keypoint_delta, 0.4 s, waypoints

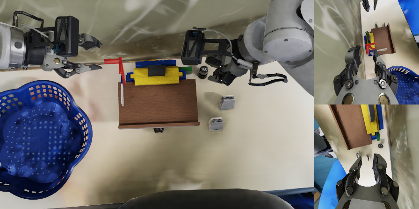R 132 692 279, -36 93 4, 19 4 98, 32. L -133 631 290, 85 51 14, -1 27 -96, 35. Camera 908, 0 96 28, 100 0 0

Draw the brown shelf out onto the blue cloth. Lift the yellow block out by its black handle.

R430548417498499507480489509 L625448510413578489423587500
